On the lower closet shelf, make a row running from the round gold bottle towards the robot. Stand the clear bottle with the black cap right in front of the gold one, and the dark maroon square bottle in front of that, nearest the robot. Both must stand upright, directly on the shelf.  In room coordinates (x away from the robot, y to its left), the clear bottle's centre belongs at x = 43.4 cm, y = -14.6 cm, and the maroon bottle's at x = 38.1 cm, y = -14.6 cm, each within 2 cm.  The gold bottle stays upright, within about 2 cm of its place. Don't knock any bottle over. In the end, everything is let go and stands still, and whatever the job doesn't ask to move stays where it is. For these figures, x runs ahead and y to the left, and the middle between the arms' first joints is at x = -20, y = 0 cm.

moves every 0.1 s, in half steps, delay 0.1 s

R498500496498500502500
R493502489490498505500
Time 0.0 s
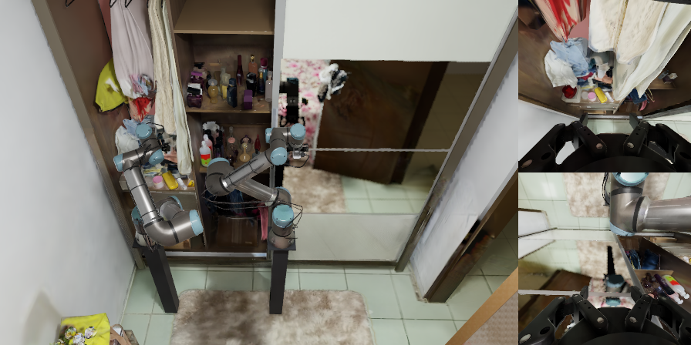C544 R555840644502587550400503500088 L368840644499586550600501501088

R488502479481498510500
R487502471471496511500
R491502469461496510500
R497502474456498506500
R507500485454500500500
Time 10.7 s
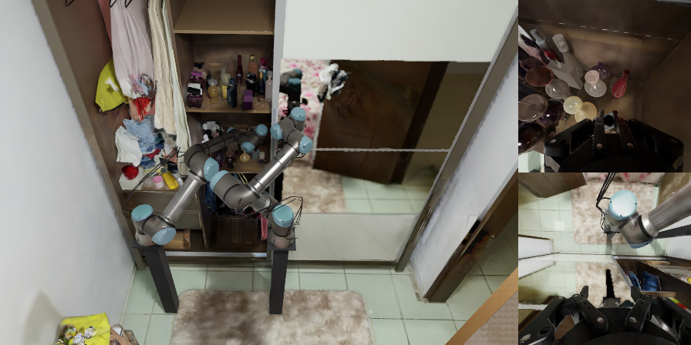C544 R556840641501599517400501499088 L501919750487587548597500525021

L488454497
L494474499
L496484498
L498490500
L500492500
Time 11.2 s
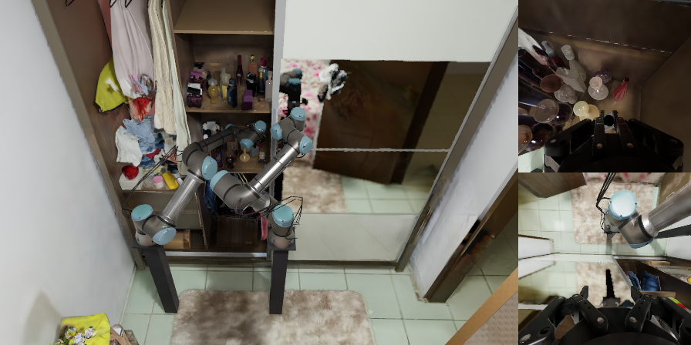C544 R556840641501599517400501499088 L499913750487587548597500525021

L500492500
L500494500
L500496500
hold
hold
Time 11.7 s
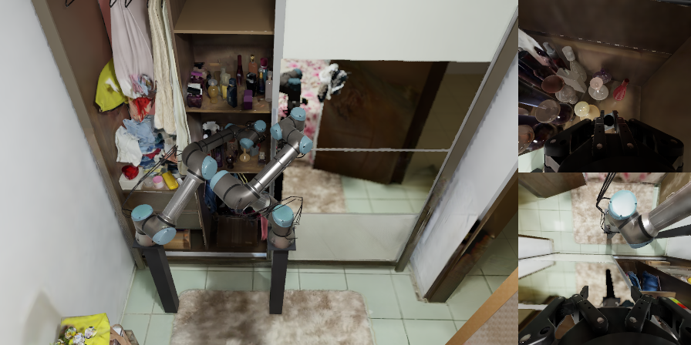C544 R556840641501599517400501499088 L499912750488587548597500525021

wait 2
L495504494
L491506487
L484510479
L479514472
L475516468
L475516466
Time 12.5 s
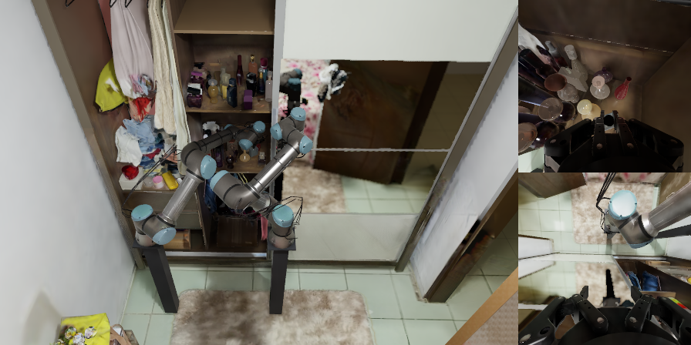C544 R556840641501599517400501499088 L497913748488587548597500525021

L472516465
L472516465
L472516465
L472518465
L474518464500504500490
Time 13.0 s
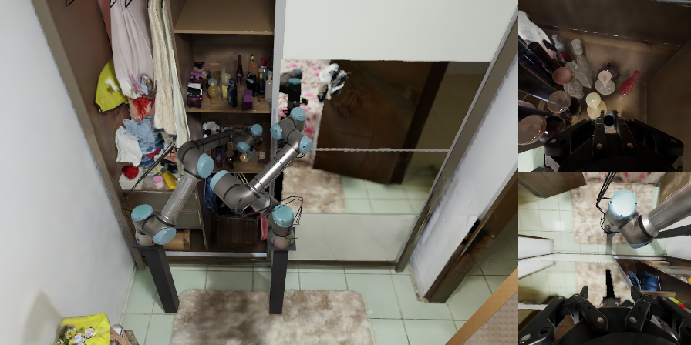C544 R556840641501599517400501499088 L493915742488587548597500525021

L474518464500508500490
L475520466500516500490
L475522468500522500490
L473524470500528500490
L471526473500534500490
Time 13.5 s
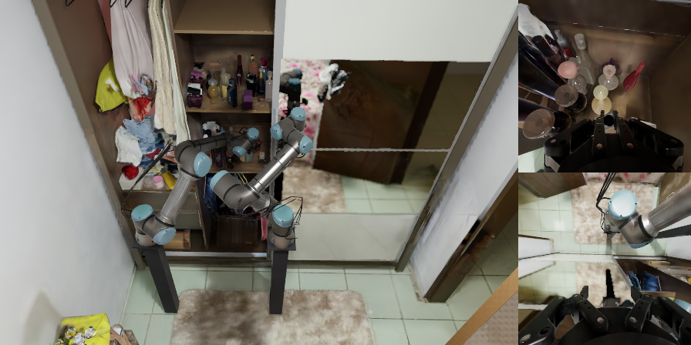C544 R556840641501599517400501499088 L489918738490587549598500520021

L470530483500530500490
L471532491500526500490
L472534499500516500490
L474534505500510500490
L480530506
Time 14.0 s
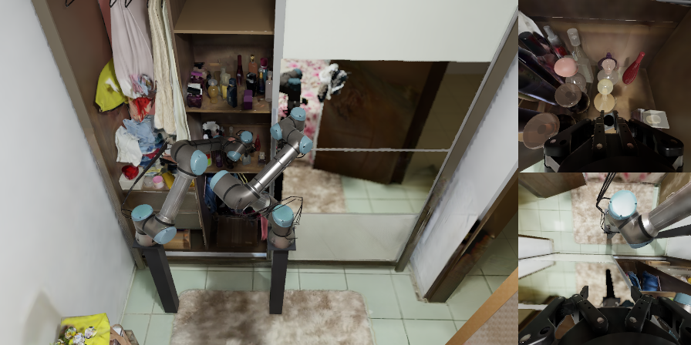C544 R556840641501599517400501499088 L485922736497587550600500506021

L488524505
L492520503
L496516500
L498516498500500502520
L498514498500500502520
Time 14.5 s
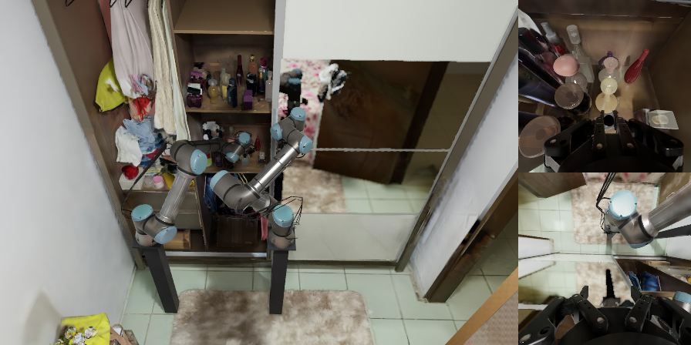C544 R556840641501599517400501499088 L483924736498587550600499504021

L498512498500500502520
L500510498498500500520
L501498492498500500520
L501488486498500500505
L520468478500510500500
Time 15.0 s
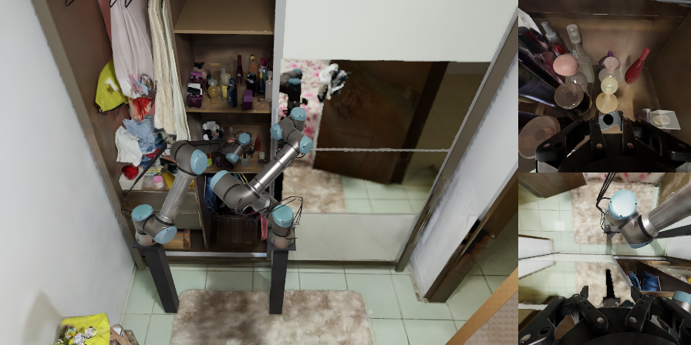C544 R556840641501599517400501499088 L483925736498586550600500504040

L541446472504522500500
L562436472508534499511
L574434473510544497511
L580436476510552497525
L582438478512556497525
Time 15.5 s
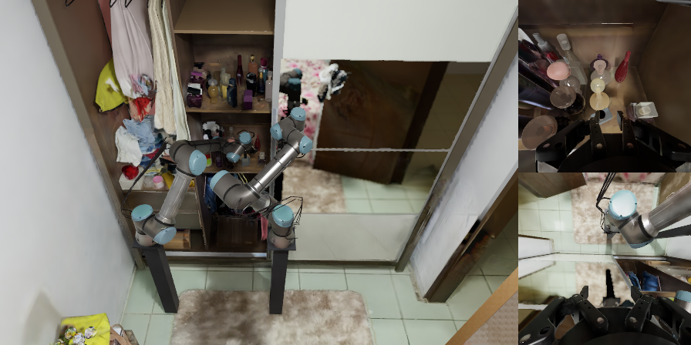C544 R556840641501599517400501499088 L489918733504585552600500492043

L582440480512558497534
L582442480512558497528
L572448481510550497530
L563454484510544497522
L545464490508530497516
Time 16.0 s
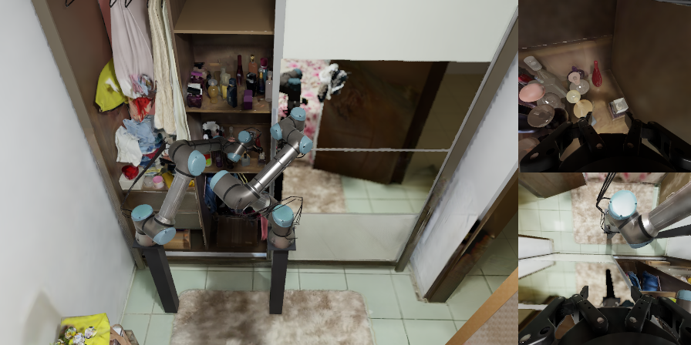C544 R556840641501599517400501499088 L501911730521583552593500464076

L529474493506520497508
L516484496504512500500
L510488499502506500500
L504490500
L504492500
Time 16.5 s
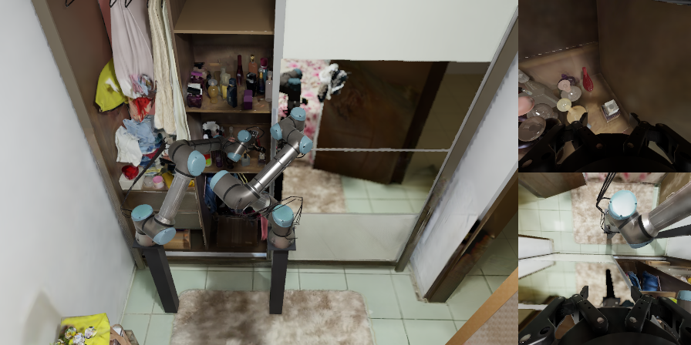C544 R556840641501599517400501499088 L505908729527581552589500454088

L502494500
L500496500
hold
hold
hold
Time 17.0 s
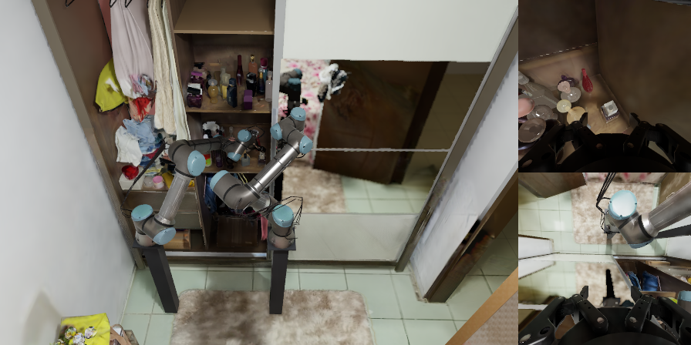C544 R556840641501599517400501499088 L506907729527581552589500454088

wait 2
L502510504
L505518506500502498500
L507528507
L511538511502504498500
L511544511
L511546513504506500500
L511548513504506500500
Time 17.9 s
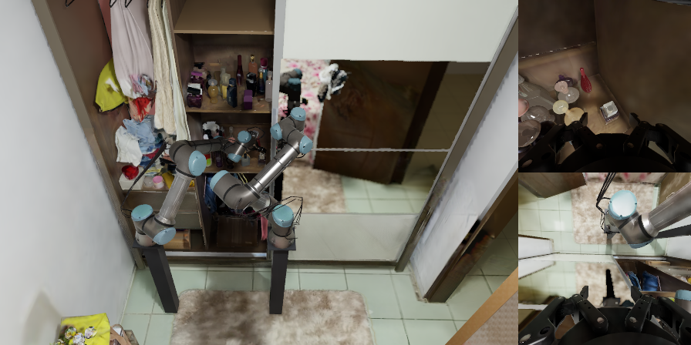C544 R556840641501599517400501499088 L507910730529580552588500453088

L513548513504506500500
L513550511502506498500
L513550511
L513550511502506498500
L513548513502506498500
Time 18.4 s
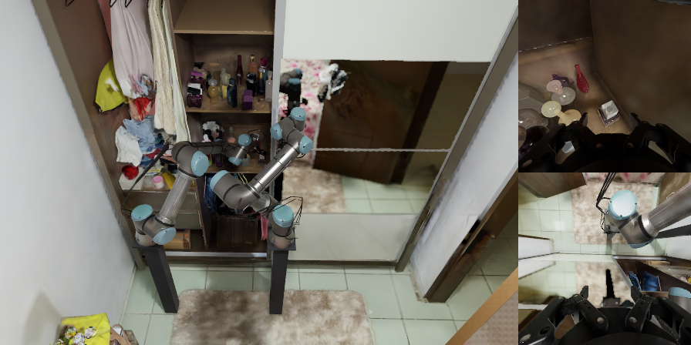C544 R556840641501599517400501499088 L509916731531579553587500450088

L513548513504506500500
L511548513504506500500
L511548513504506500500
L511548513504506498500
L513548513
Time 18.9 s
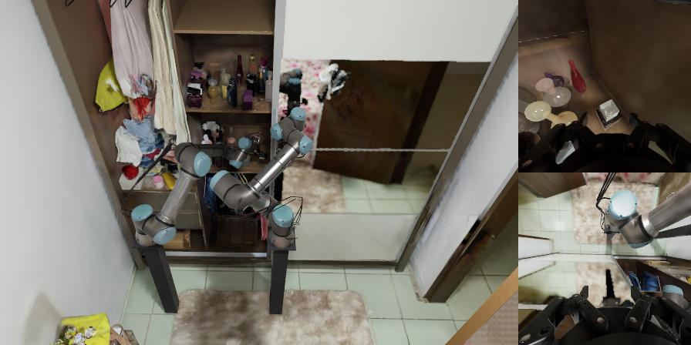C544 R556840641501599517400501499088 L511923733533578553585500448088

L513548513
L513548513502504498500
L513548513
L512548515
L512548515
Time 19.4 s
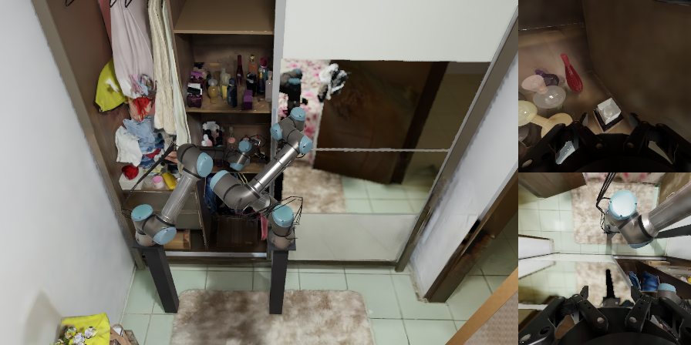C544 R556840641501599517400501499088 L513929735535577553584499446088

L512546515
L512544515
L509536513
L507528509
L505522508
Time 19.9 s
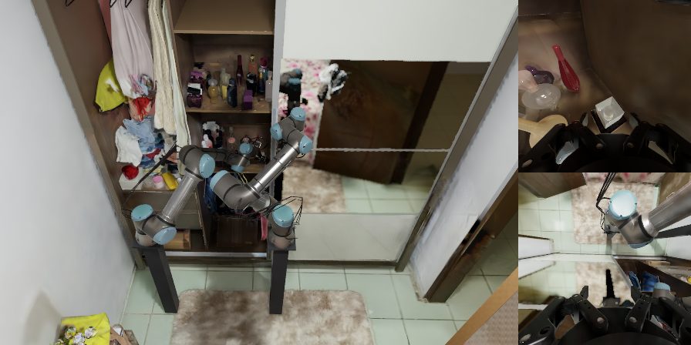C544 R556840641501599517400501499088 L514936737535577553584499445088

L502516504
L500512504500502500460
L500510502500502500460
L500508502500502500460
L500506500
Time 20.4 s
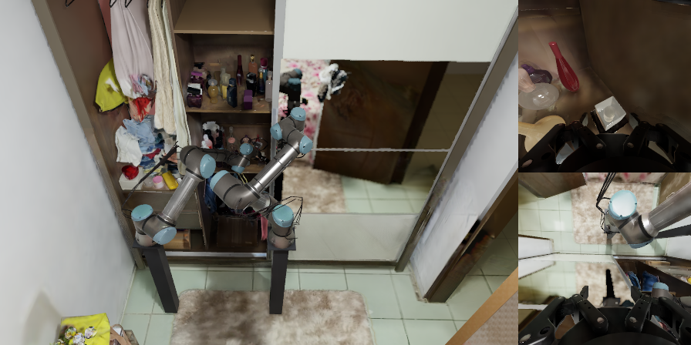C544 R556840641501599517400501499088 L515937738536577553584499445080

L500506500500500502460
L500506500500500502460
L493500493500490502460
L485492485500478502460
L471480471500464500490
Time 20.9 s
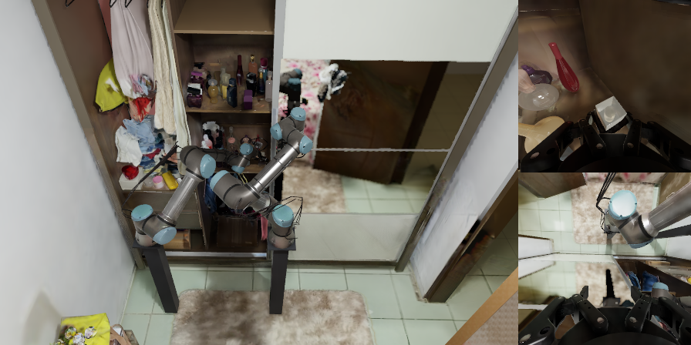C544 R556840641501599517400501499088 L515937738535576554584500446071

L458466458500454500490
L449452451500446500490
L444438445502442498490
L449440449502448498490
L453446454502454498490
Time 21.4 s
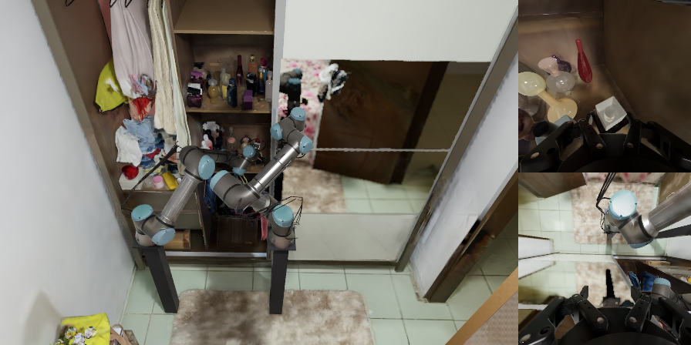C544 R556840641501599517400501499088 L508932731519577561595500470071

L467458467502468500490
L480470478500478500490
L489478487500488500490
L495484494500494498490
L498488496
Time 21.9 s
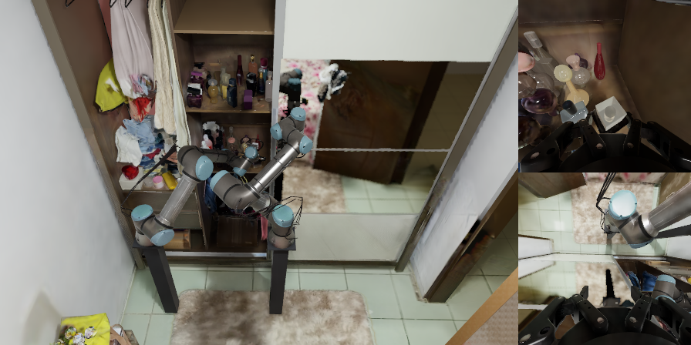C544 R556840641501599517400501499088 L504929728511577563598501483071

L500490498
L500490500
L502492500
L502496500
hold
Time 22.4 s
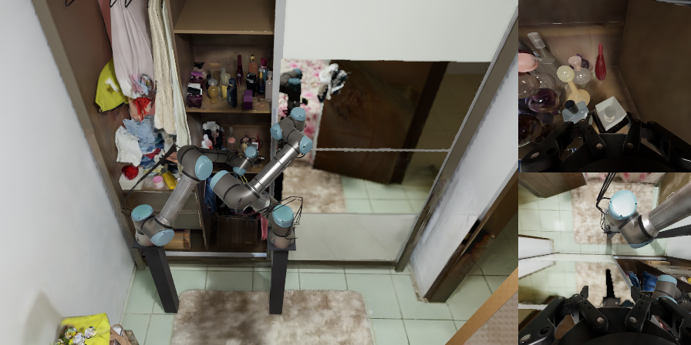C544 R556840641501599517400501499088 L503927727511577563599500484070

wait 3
L492506497
L483508494
L473512489
L465510487
L460512486
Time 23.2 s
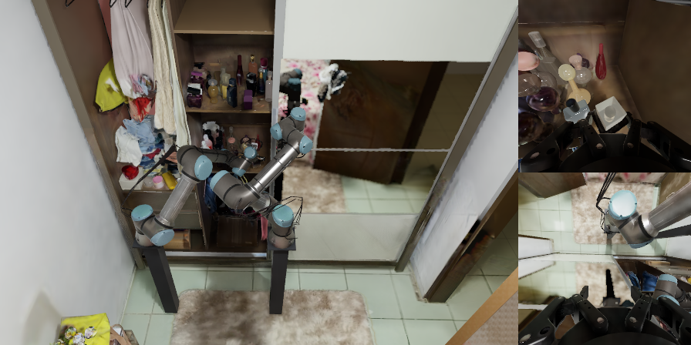C544 R556840641501599517400501499088 L502928726511577563599499483070

L458512484
L458514482
L456514482
L456514484
L456516486
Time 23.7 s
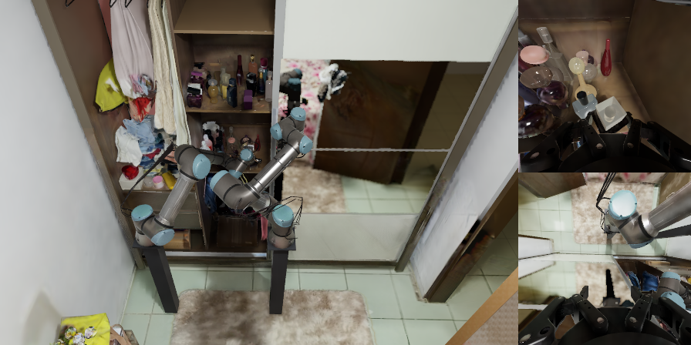C544 R556840641501599517400501499088 L496930724511577563599500483070

L455516488
L455518490
L455520496
L456522500
L458524504
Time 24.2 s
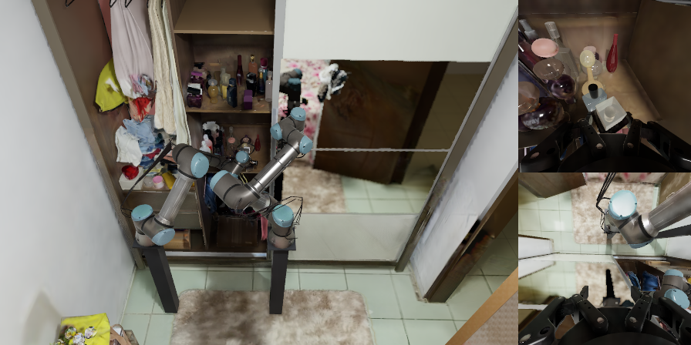C544 R556840641501599517400501499088 L490933722511577563599499483070

L461526508
L471522507
L480520506
L488516503
L494514503
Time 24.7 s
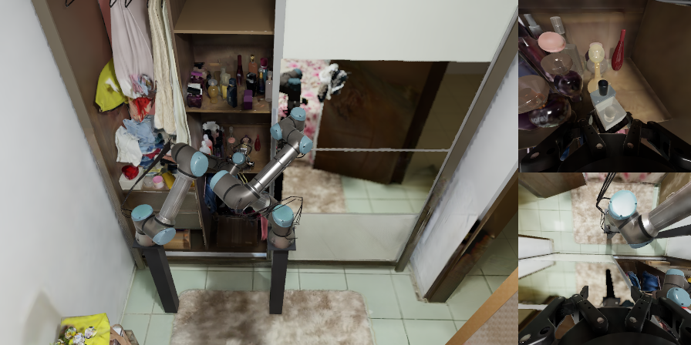C544 R556840641501599517400501499088 L485936723511577563599499483070

L496512500500500502517
L496510500500500502517
L496508500500500502517
L496508500500500502517
L497494490500500500517
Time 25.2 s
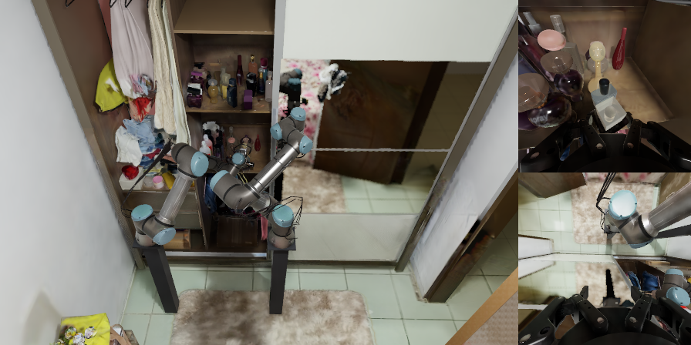C544 R556840641501599517400501499088 L484937723511576563599500483076

L496482480500500500505
L492448457
L490412437
L486388421
L485372409
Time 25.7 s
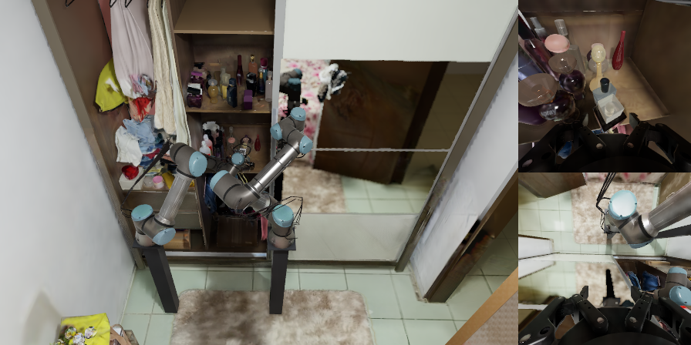C544 R556840641501599517400501499088 L483932719511577563599500483087

L486384419
L489402431
L491432453
L495458470
L498476484
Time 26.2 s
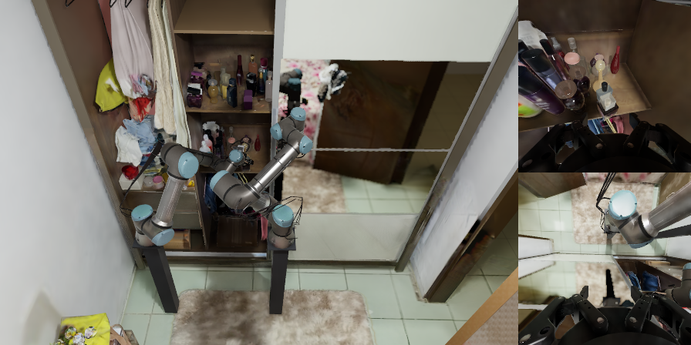C544 R556840641501599517400501499088 L481916707511576564599500483087

L499486492
L500492496
L500494498
L500494498
hold
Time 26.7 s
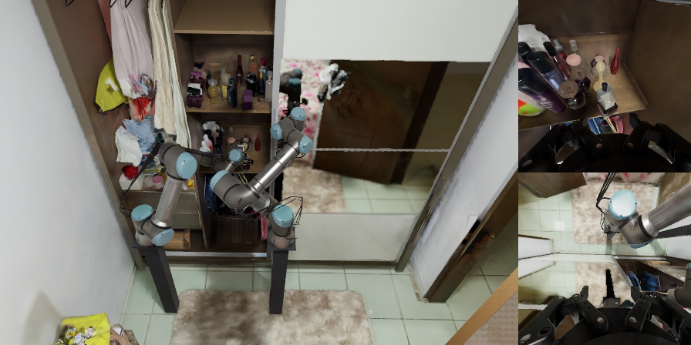C544 R556840641501599517400501499088 L481915706511576564599500483087

hold
hold
hold
hold
hold
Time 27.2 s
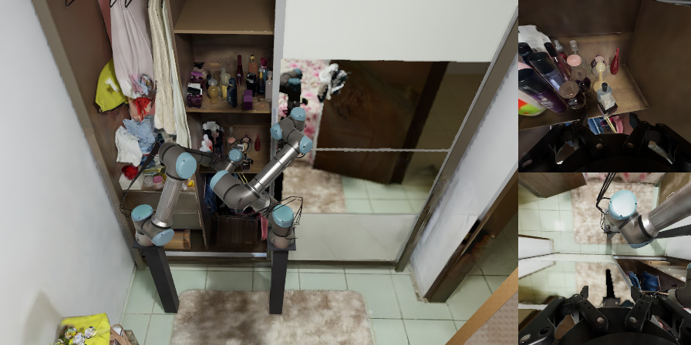C544 R556840641501599517400501499088 L481914706511576564599500483087

hold
hold
hold
hold
hold
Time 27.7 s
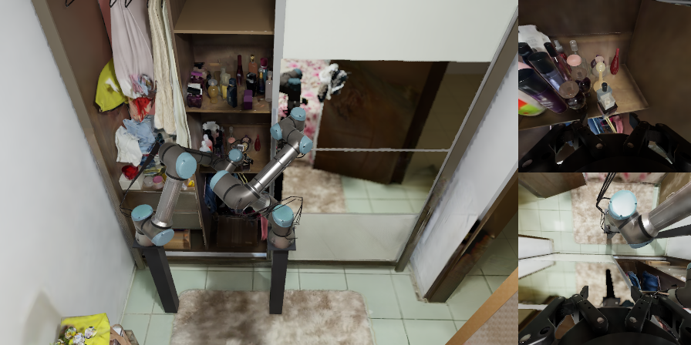C544 R556840641501599517400501499088 L481914706511576564599500483087

hold
hold
hold
hold
hold
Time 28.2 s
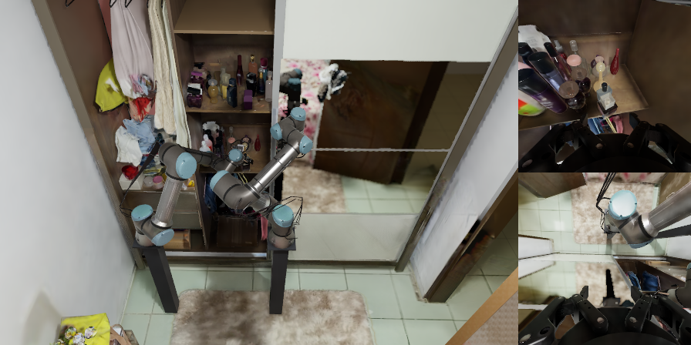C544 R556840641501599517400501499088 L481914706511576564599500483087

done
